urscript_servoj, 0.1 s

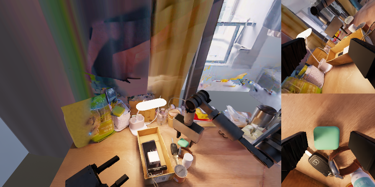R joints 155 -75 -110 -63 30 107 82, 593 -251 47, 13 -13 -98, -73 -68 -1, 70. L joints 106 104 -56 -99 23 -16 44, 374 76 173, 62 -79 5, -45 -40 -79, 72. Base. Camera 123 1 688, 82 -1 -57, 0 -100 0
servoj([2.7025, -1.3125, -1.9217, -1.1080, 0.5253, 1.8680, 1.4300]) # right
rq_move(6) # right
servoj([1.8456, 1.8187, -0.9842, -1.7274, 0.4018, -0.2839, 0.7603]) # left
rq_move(1) # left
set_base([0.000, 0.000, 0.0000])

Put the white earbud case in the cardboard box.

servoj([2.7023, -1.3140, -1.9217, -1.0977, 0.5240, 1.8531, 1.4262]) # right
rq_move(7) # right
set_base([0.000, 0.000, -0.0002])
